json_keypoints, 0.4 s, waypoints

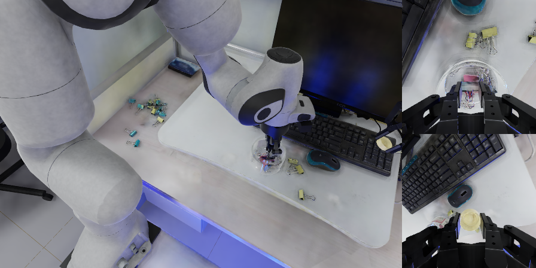R 444 -215 252, 1 35 -94, -53 -79 -30, 29. L 390 34 115, 6 -11 -99, -88 -47 0, 24. Camera -112 -7 735, 56 31 -76, 48 -87 0
{"right": {"points": [442.5, -256.5, 364.0, 456.5, -195.3, 258.9, 430.7, -233.9, 244.2]}, "left": {"points": [382.5, 46.8, 233.9, 370.2, 23.7, 114.7, 409.1, 44.4, 114.9]}}

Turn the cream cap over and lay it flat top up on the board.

{"right": {"points": [439.9, -256.6, 363.6, 446.4, -206.9, 254.1, 435.8, -222.8, 248.1]}, "left": {"points": [380.7, 47.7, 236.1, 379.5, 30.5, 116.9, 397.1, 39.9, 117.1]}}
